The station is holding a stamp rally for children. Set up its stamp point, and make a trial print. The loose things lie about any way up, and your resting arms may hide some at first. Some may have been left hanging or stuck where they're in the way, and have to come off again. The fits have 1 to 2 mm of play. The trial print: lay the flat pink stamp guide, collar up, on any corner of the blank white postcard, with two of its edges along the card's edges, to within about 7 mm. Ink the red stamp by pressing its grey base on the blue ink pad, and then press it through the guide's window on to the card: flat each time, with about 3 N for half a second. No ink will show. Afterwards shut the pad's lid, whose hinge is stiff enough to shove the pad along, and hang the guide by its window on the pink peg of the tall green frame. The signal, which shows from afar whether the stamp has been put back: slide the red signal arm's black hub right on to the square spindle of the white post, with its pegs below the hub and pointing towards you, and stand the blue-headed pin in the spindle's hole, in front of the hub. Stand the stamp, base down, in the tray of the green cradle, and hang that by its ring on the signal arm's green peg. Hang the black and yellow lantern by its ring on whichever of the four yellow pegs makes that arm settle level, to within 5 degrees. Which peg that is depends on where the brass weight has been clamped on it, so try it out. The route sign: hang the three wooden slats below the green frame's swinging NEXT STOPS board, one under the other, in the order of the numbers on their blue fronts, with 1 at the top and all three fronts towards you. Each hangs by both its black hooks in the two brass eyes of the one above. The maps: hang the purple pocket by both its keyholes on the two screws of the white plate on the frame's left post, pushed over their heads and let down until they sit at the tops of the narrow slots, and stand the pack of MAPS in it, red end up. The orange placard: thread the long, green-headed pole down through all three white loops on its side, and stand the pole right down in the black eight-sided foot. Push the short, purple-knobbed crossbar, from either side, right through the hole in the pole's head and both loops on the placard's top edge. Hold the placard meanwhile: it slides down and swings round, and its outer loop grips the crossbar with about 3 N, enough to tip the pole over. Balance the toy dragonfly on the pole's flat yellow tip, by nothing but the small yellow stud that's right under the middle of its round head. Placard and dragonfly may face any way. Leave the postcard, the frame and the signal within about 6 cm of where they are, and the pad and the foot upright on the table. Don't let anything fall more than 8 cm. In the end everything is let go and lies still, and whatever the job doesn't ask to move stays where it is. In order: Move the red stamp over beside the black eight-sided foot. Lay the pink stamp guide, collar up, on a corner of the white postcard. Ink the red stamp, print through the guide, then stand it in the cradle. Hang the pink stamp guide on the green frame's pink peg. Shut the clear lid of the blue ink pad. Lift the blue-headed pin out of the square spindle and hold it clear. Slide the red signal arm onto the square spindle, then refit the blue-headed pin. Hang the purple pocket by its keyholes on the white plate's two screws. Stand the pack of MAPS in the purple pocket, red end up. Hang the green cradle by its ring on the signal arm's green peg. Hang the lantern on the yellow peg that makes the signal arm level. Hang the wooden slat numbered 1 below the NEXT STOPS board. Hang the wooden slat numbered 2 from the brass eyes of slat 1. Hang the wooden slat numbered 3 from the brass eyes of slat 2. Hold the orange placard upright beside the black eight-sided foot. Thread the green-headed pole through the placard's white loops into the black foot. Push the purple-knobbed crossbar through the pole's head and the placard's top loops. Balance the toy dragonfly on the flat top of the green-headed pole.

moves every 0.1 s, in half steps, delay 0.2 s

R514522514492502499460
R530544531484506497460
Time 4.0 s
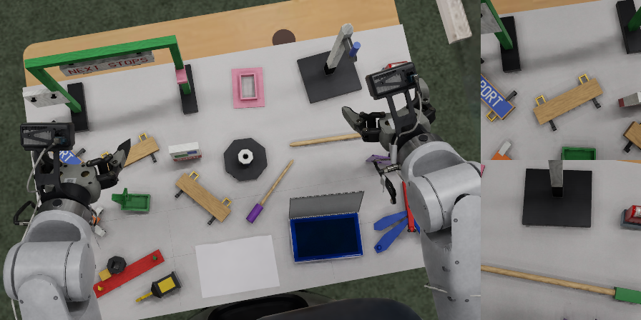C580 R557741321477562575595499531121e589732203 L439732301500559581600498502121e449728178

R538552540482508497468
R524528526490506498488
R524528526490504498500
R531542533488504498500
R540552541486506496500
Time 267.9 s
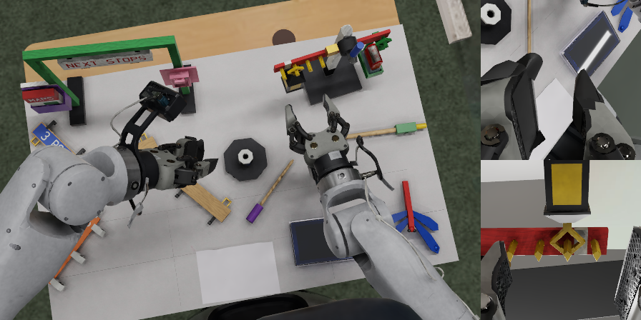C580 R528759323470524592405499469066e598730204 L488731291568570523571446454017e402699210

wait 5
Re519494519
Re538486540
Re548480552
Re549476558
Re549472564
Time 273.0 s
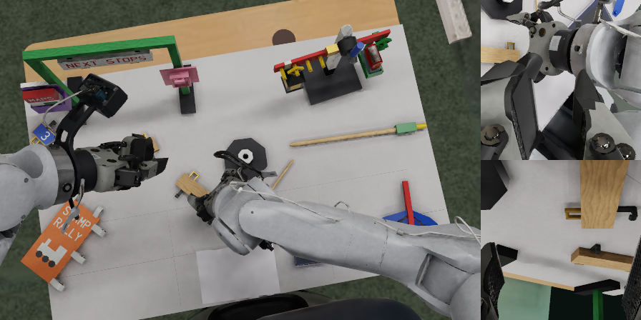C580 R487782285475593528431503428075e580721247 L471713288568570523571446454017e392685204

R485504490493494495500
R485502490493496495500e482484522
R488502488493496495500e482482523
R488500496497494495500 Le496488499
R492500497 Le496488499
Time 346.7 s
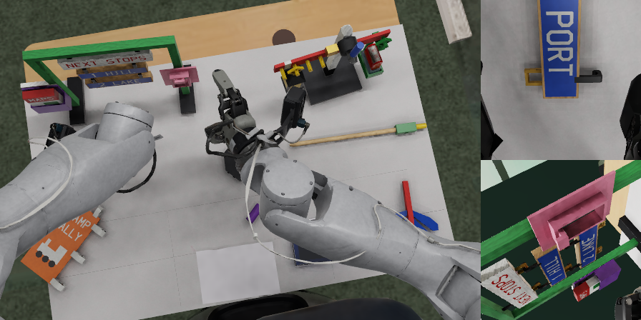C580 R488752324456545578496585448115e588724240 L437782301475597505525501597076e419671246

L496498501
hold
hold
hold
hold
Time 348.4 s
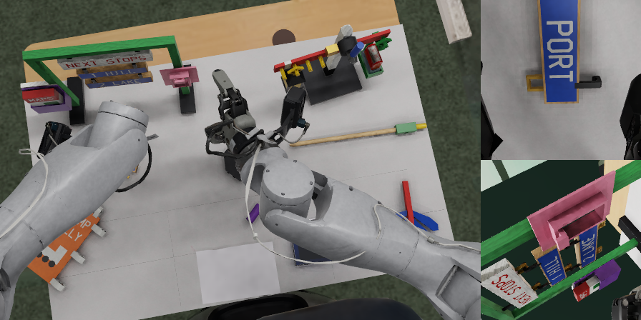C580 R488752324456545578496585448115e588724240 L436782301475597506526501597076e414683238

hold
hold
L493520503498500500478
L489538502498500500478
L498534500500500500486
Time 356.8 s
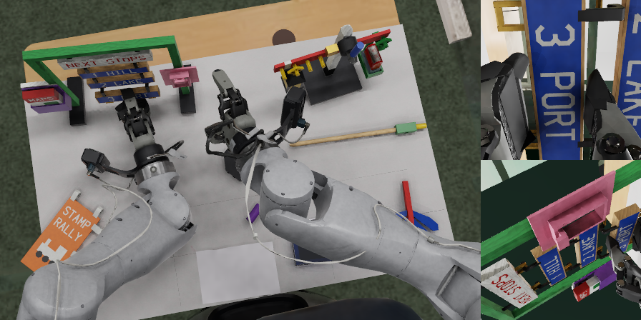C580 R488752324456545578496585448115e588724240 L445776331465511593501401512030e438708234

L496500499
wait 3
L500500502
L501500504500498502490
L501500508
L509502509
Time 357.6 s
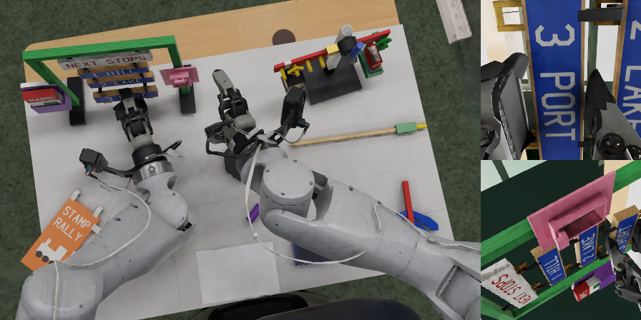C580 R488752324456545578496585448115e588724240 L444776331465511593501401512030e437708234

L514502512
L512502512
L513500508e506510491
L512500502e502508490
L507504497
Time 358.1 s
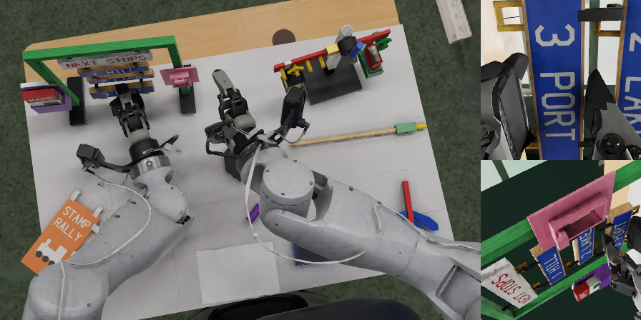C580 R488752324456545578496585448115e588724240 L442776333464510593503401512030e439709234

hold
hold
hold
hold
hold
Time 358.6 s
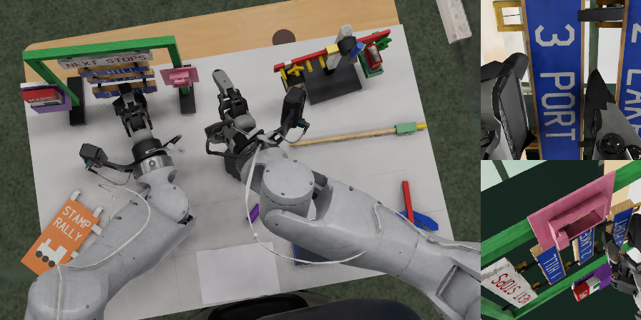C580 R488752324456545578496585448115e588724240 L443776333464511593502401512030e440710233

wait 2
L503498496
L501498492
L497500493
L488498498
L490498498
L490498498
L490498500
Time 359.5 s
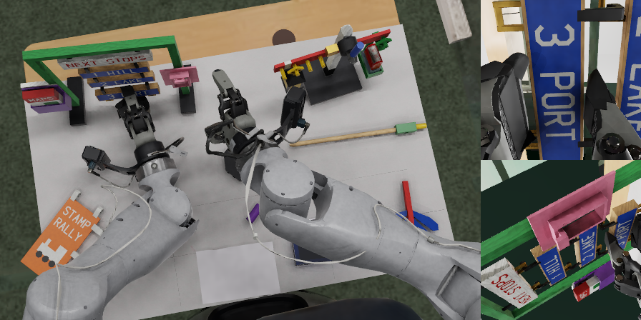C580 R488752324456545578496585448115e588724240 L444777332464511593501401512030e439710232

L492498501
L494500501
L496500499
hold
hold
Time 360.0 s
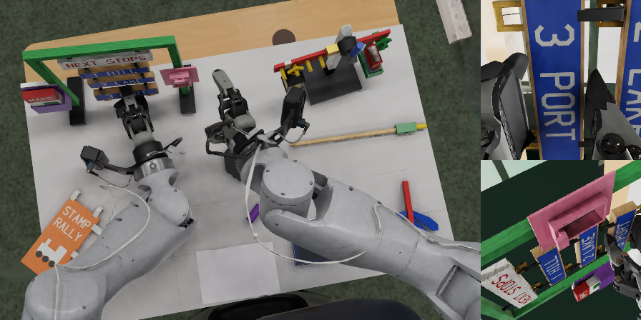C580 R488752324456545578496585448115e588724240 L444776332464511593502401512030e439710232

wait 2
L501498494
L502498490
L502498490
L503498492
L503498492
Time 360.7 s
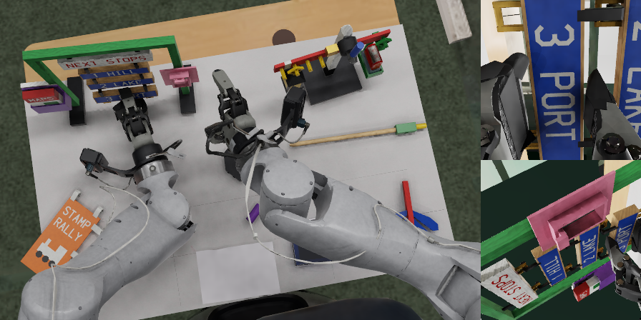C580 R488752324456545578496585448115e588724240 L443776331464511593502401512030e437709232

L502500500e498508489
L499500508e504512488
L493504503
L498504500
hold
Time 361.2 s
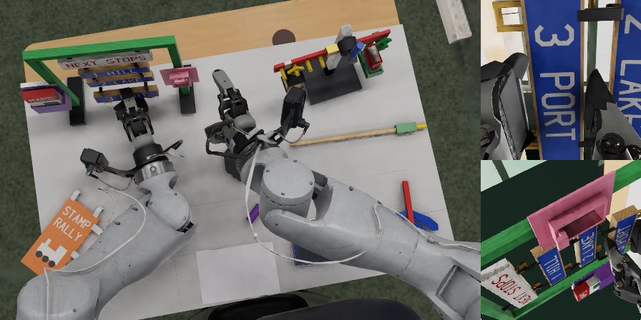C580 R488752324456545578496585448115e588724240 L444776331464510593502401512030e437710231

hold
L504500501
L504500501
L504500501
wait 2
L504502503502502500490
L506502503
L505502505
L507500509
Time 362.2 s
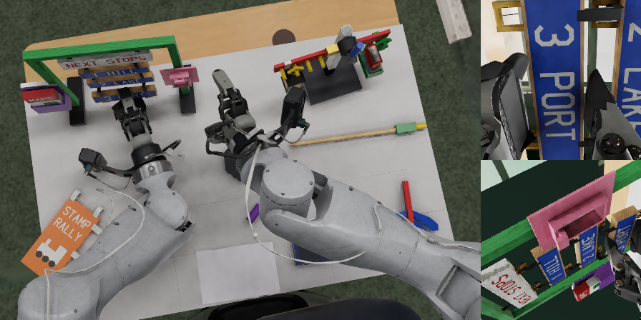C580 R488752324456545578496585448115e588724240 L443776331464510593503401512030e437711231

L504500513
L504500513
L505500507
L504500501e505508493
L504502499e505508493
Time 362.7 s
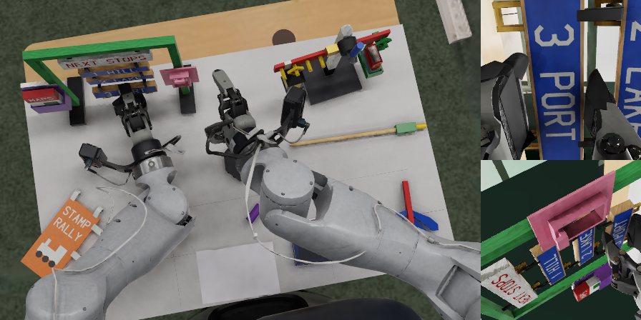C580 R488752324456545578496585448115e588724240 L443776333465510593503401511030e439711231

hold
hold
L504498503
hold
hold
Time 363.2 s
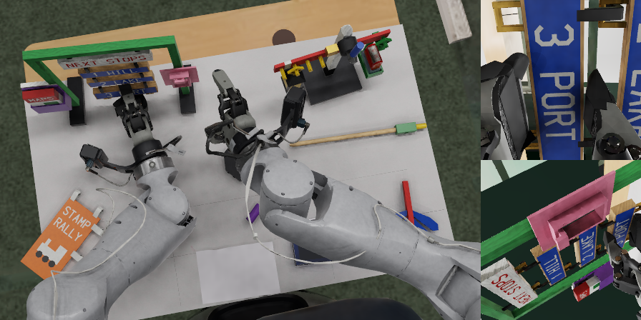C580 R488752324456545578496585448115e588724240 L443777333464510593502401511030e440712230

hold
hold
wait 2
L500502500
L500506500
L500508498
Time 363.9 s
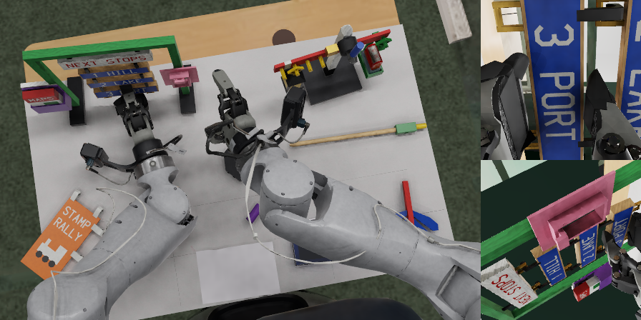C580 R488752324456545578496585448115e588724240 L444776333465510593502401511030e440712230

L498506498502500500490
L498504500502500500519
L498502500500500500519
L500500500500500500515
hold
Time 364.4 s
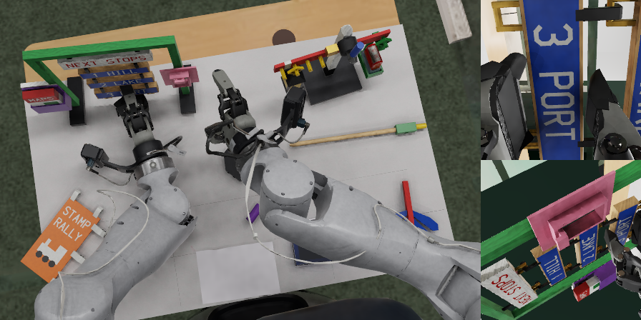C580 R488752324456545578496585448115e588724240 L444778333465509593503401511039e442713230

L496500499
hold
hold
hold
hold
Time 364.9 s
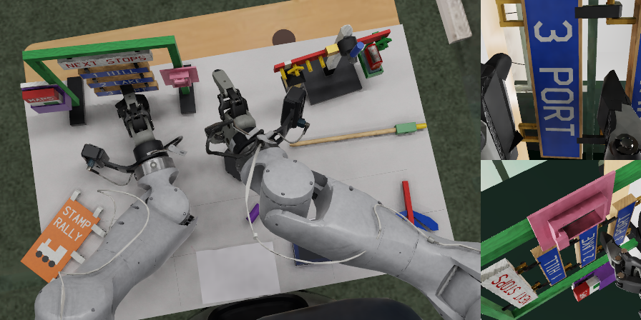C580 R488752324456545578496585448115e588724240 L444778333465509593503401511048e442713230

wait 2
L501498492
L505498483
L506498473
L505498468
L503500478
L501502482500500502519
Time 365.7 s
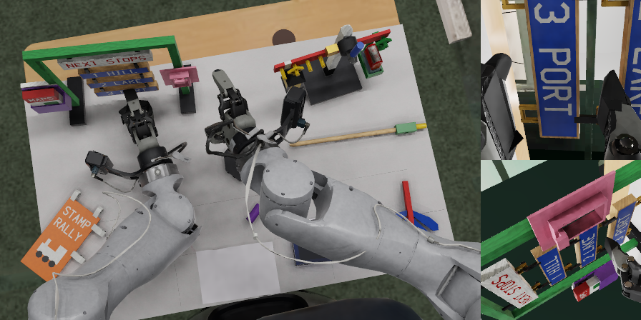C580 R488752324456545578496585448115e588724240 L446777330465509593502401510048e440713229

L499500482500500502519
L499502480498500500511e485508481
L497500483e485510479
L494502485
L496502485
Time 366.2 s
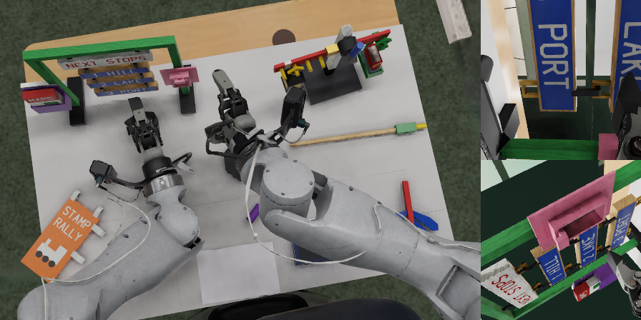C580 R488752324456545578496585448115e588724240 L449777325466509594503401510066e436713227

L496500485
L496502487
L495502493
L494502497
L492502499
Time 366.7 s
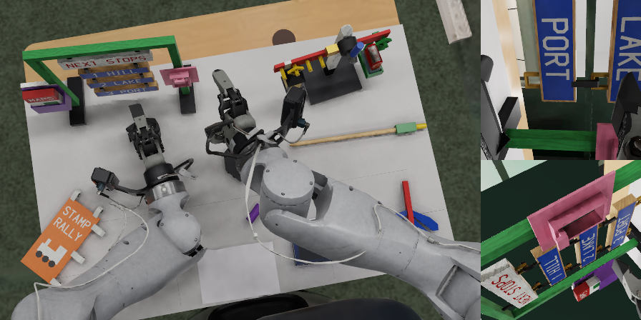C580 R488752324456545578496585448115e588724240 L449777322465509593502401511066e434714225

L492502499
L492500499
L492500499
L494500499
hold
hold
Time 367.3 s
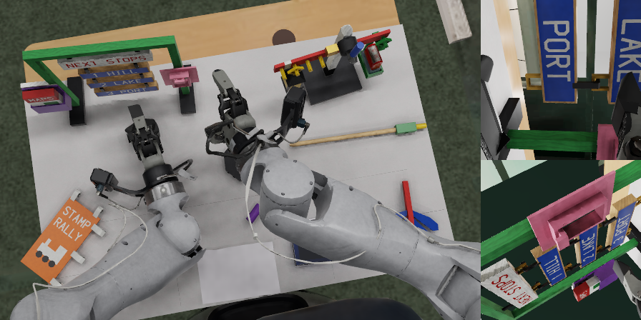C580 R488752324456545578496585448115e588724240 L449777322465509593502401511066e434714225

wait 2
R530500493500500500461 L501496482497508506540
R559500485500500500461 L504492462492516511540
R575504484500500500474 L501490454488518512540
R548504489500500500493 L502492472493512507522
R550504492 L500490474495512507511
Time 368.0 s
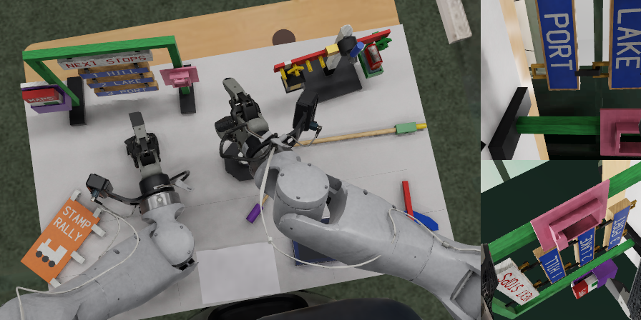C580 R495751322456545578496585448080e594723238 L449776317471512595509401515104e427712223

R562502492 L502490464492516511500
R580506494 L497490457490518513500e444478471
R553504496 L498492473493510509500e465488476
R551506496490500498500 L496494475493510507500
R562506494480498499500 L501492468491516509500
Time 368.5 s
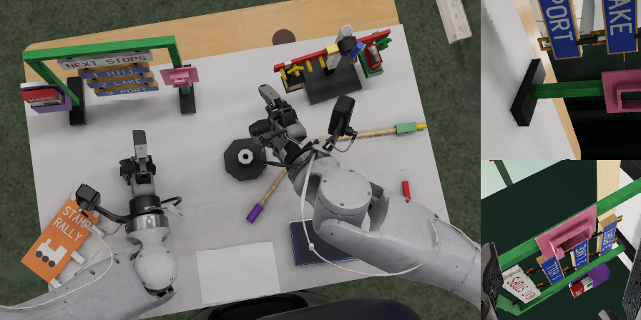C580 R509752320456545578496585448076e608720234 L449774308483516597521404520120e415706219

R579504500478498497500 L494492463490518513500
R552500502488498498500 L498492477495510507500
R552502504488498498500 L497494479493510507500
R561508498482496499500 L500492472490516511500
R580506505480498497500 L493492467490518515500
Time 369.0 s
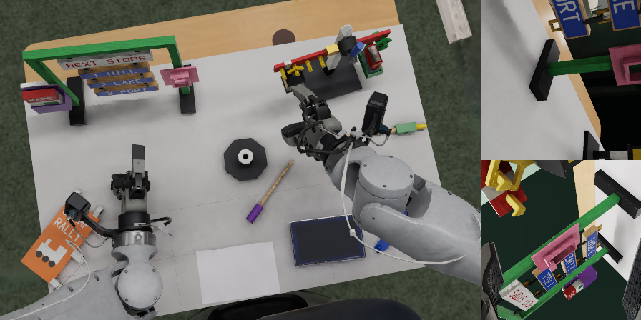C580 R523754319454556569498577436076e619713232 L449772301492522597531408524120e407701215

R554504503488498498500 L495494479494512509500
R554504504488498498500 L495494481495512507500
R563514500480498499500 L498494475490516511500
R582512509480500497500 L492492472488516512500
R554506506488500496500 L494492485495510507500
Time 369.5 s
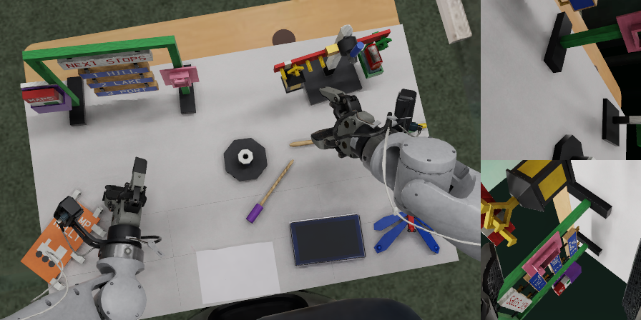C580 R536756318452567557501565424076e627706231 L448771294503530595543414526120e400694212

R553508508488498496500 L494494485495510507500
R561514501482496499500 L496496477490516511500
R581516511480500497500 L490494474490518513500
R553510508488500498500 L492494487495510507500
R551510508488500498500 L494496487495510507500
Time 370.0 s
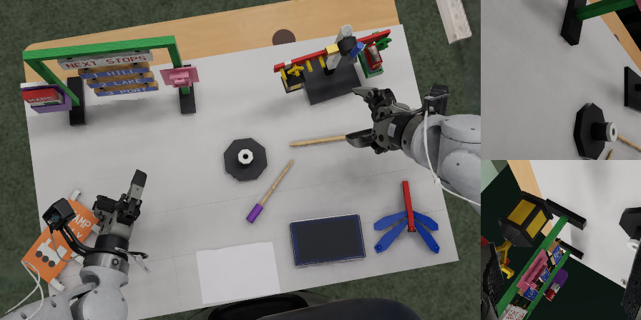C580 R552759317452576544504552415076e633698230 L447770289512538592555420526120e394686208

R560518503482496499500 L495496481490516511500
R575522510480498497500 L489496480490518515500
R551514510488500498500 L491494491494510509500
R545518507486500498500e503480517 L493496491495510507500
R557526501480498499500e500478524 L495498483490516511500
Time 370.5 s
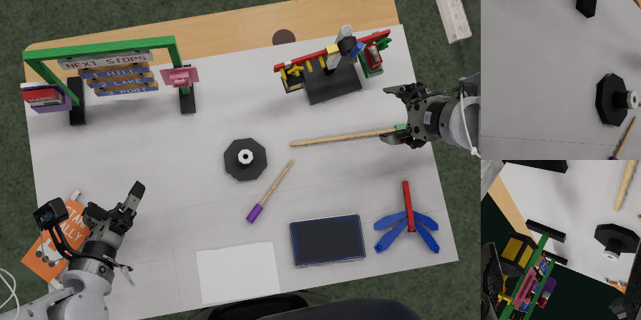C580 R565763318452582532507540408076e635694231 L446769284519546587565428524120e390680204

R573530510478498497500 L487496482490516513500
R549518510488500498500 L491494491495510507500
R539522508488500500500 L491498493495510507500
R546534501480496499500e488466551 L492500489490516511500
R564542508476498496500 L488498488490518513500
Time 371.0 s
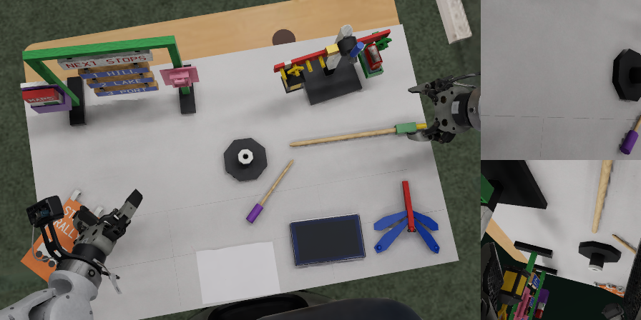C580 R578769318452586519509526404076e634691236 L444769281524553581573435521120e388674200

R545522511486498496500 L493494495495510507500
R543526513486498496500 L491498494494510509500
R538542504480496499500 L492500489492516513500
R554554504477496494500 L487498490490516513500
R531532507486496496500 L492498497495510507500
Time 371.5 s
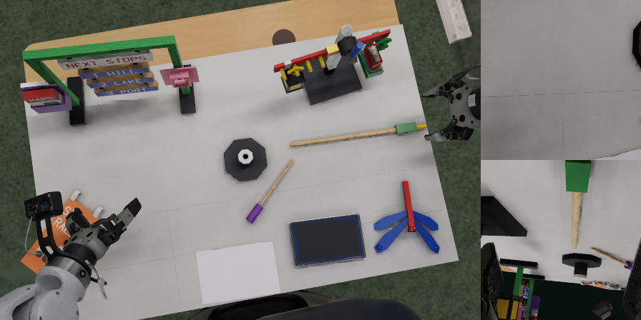C580 R589779317451587500512507401076e629685249 L442769277529563572582444515120e386669197

R511512508497498495500 L488498496492514511500
R497500506 L484504487485524516500
L479502493487526520500
L477504494487526520500
Re494486511 L479504495485528520500
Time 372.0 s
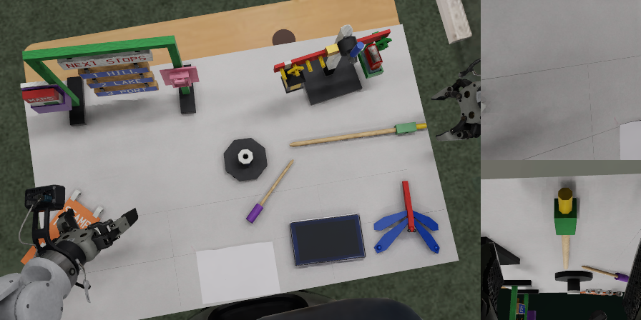C580 R595784318453588492513499401076e620685258 L439770274533574559590456505120e385665195

Re494484513 L478506499485526520500
R504500499 L481506503487526520500
L485510504485530520500
L487510506485530520500
L489510508485530520500
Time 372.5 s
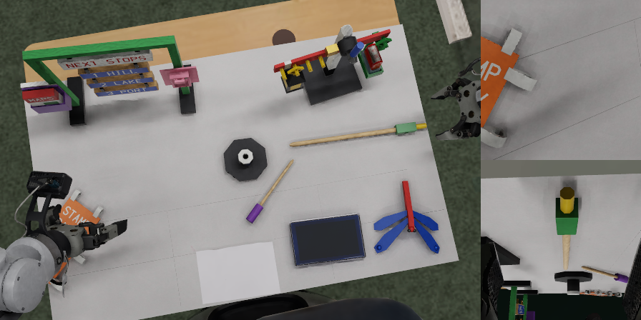C580 R595784318453588492514499401076e620683259 L434772272530586542595471490120e385663196

L491514507485530520500
Re492486513 L489516508485530520500
Re490486513 L490518511485530520500
L490518513485530520500
R498498502 L492518511485528518500
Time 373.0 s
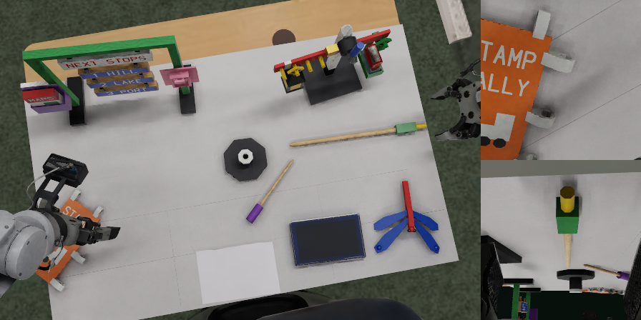C580 R595784318453588493513499401076e619682260 L429777272520596519593487466120e388662208

L492516511487524516500
L496512512490520513500
L498512510492516511500
Re490488511 L501512508494514509500
Re490488513 L501512506493514509500
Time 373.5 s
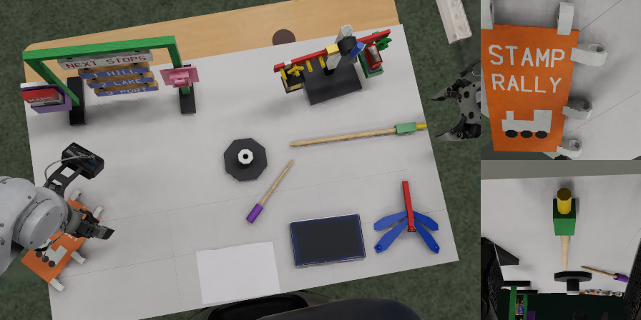C580 R595784318453588492514498401076e619681260 L426781273508600504586495449120e393663220

R504502501 L499512506493516509500
L501510506493514507500
L506504503495506503500
L508502503
L506500503
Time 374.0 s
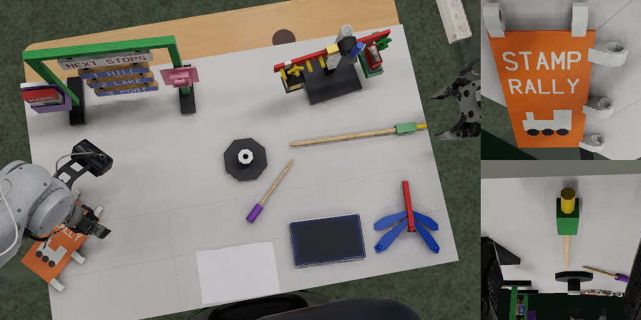C580 R595784318453588492514499401076e618680262 L424783275501600498581498441120e396663226

L508500503
L508500501
L506500501
hold
hold
